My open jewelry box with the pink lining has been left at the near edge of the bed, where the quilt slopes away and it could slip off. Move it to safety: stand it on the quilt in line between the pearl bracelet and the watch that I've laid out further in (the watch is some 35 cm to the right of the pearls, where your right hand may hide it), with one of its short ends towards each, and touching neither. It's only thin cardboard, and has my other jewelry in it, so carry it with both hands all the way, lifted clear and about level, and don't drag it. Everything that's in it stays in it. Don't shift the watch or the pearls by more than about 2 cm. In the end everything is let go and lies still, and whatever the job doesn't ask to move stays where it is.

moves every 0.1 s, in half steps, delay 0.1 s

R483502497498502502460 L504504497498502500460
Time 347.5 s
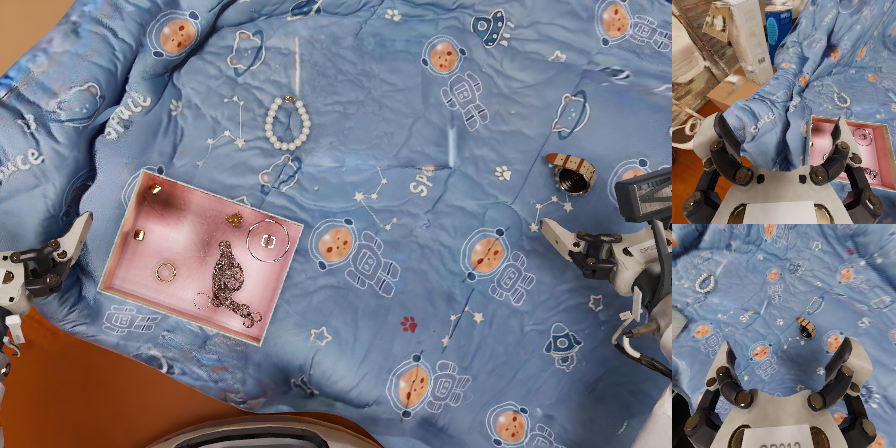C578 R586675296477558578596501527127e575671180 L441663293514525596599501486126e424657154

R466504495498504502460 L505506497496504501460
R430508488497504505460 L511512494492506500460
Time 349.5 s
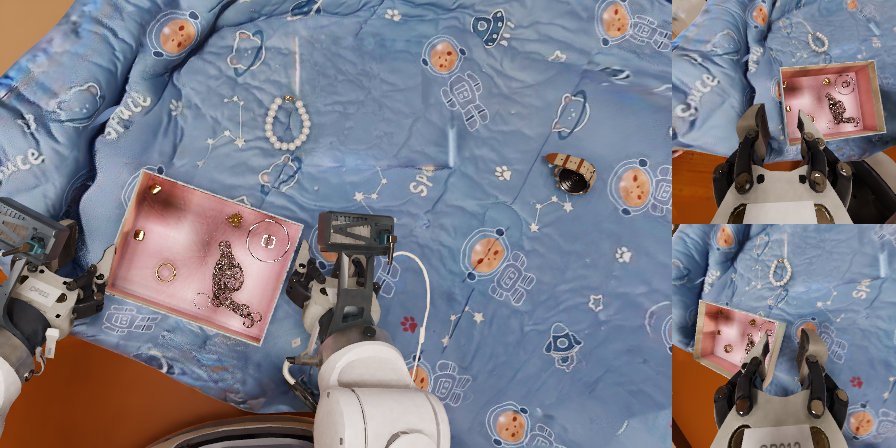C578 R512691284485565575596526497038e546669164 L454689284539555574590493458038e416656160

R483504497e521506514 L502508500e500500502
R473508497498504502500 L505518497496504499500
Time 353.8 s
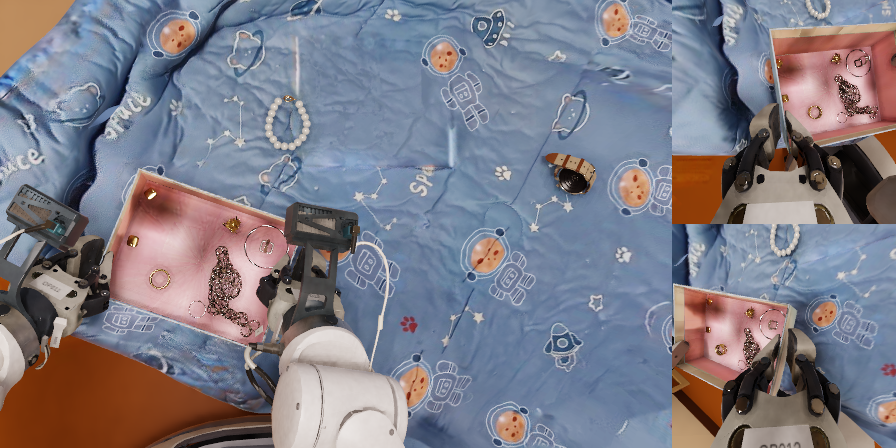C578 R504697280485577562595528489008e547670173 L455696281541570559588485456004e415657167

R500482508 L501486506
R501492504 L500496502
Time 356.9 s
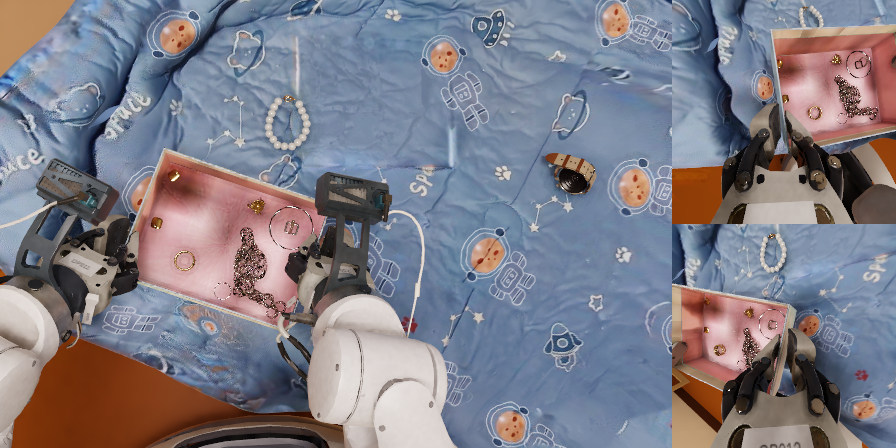C578 R513694287486579560596526489007e550670181 L464693287539570559590485458004e421659175

R578492551501502494500 L579496537
R580492553498502492500 L583496538500498498500
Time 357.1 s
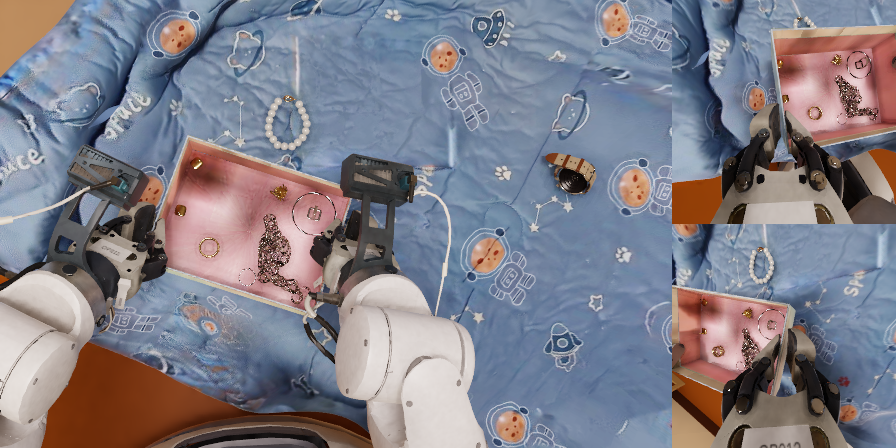C578 R520694291487579560596524488007e552671184 L471693291538570560590486460004e425660179

R578492553498500492500 L581496538500496498500
R581490555501500494500 L581496538
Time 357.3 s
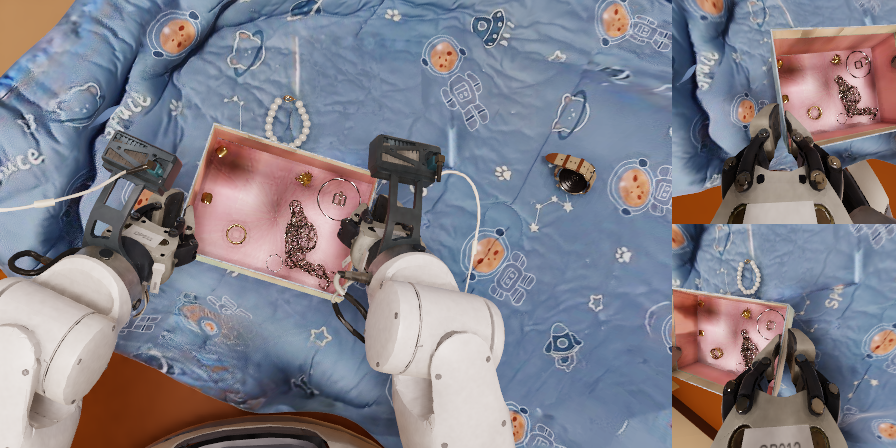C578 R528694296489580559597522488006e555670189 L479692295537570561591485461004e430661184

R580492553501500494500 L583496538500496500500
R580492553499502494500 L581496538
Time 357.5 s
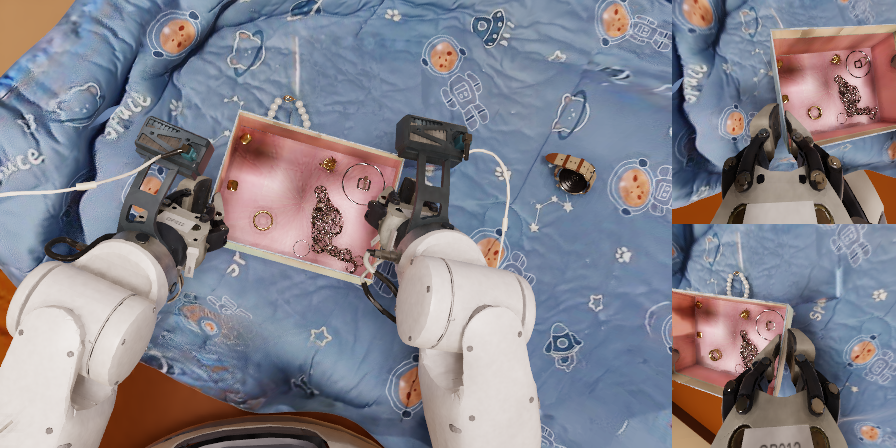C578 R535693301491580559597519489006e558670193 L486692299536570561592485463004e435661188

R580492551499502494500 L583496538500496500500
R578492553501500494504 L581496538
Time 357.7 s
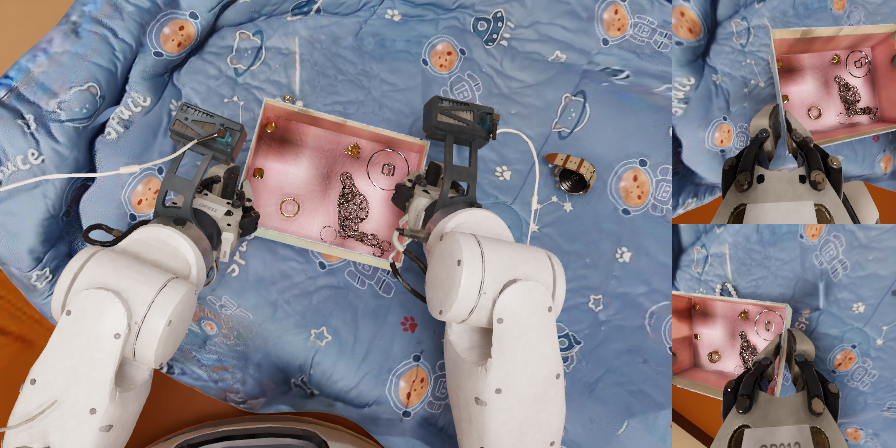C578 R543693306493581558598517488005e561669197 L494692303535570562592485465004e440660193

R580494553501500494500 L583496538500496500500
R578494553499502494500 L581498538
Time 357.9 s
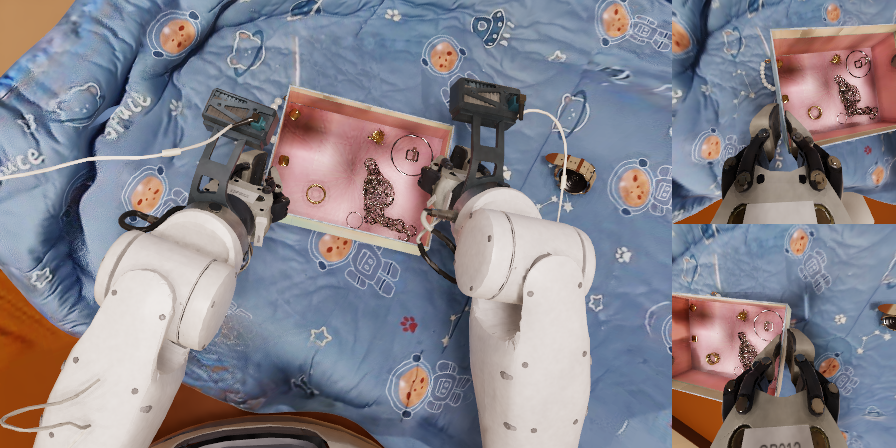C578 R551693311494581558598515489005e564668201 L502692307534570562593485466004e446659198

R578494551498502492500 L583500538500496500500
R573500548501500494500 L577506537
